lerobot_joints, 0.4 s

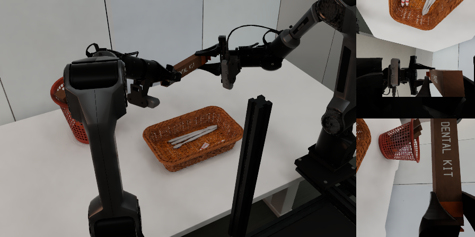R joints 4 102 -39 -44 -54 -63, 382 -121 260, 69 71 -15, 18 3 98, 35. L joints -29 102 -66 -73 46 -92, 341 6 268, 21 -83 -52, 92 35 -19, 49. Camera -431 415 829, 67 -38 -63, -49 -87 0
{"right_j1.pos": 3.7, "right_j2.pos": 102.4, "right_j3.pos": -38.6, "right_j4.pos": -44.4, "right_j5.pos": -53.6, "right_j6.pos": -63.3, "right_grip.pos": 35, "left_j1.pos": -28.8, "left_j2.pos": 101.9, "left_j3.pos": -65.6, "left_j4.pos": -73.4, "left_j5.pos": 46.3, "left_j6.pos": -91.5, "left_grip.pos": 50}

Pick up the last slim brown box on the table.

{"right_j1.pos": 3.7, "right_j2.pos": 102.4, "right_j3.pos": -38.6, "right_j4.pos": -44.4, "right_j5.pos": -53.6, "right_j6.pos": -63.3, "right_grip.pos": 30, "left_j1.pos": -28.8, "left_j2.pos": 102.4, "left_j3.pos": -65.6, "left_j4.pos": -73.7, "left_j5.pos": 46.3, "left_j6.pos": -90.8, "left_grip.pos": 37}
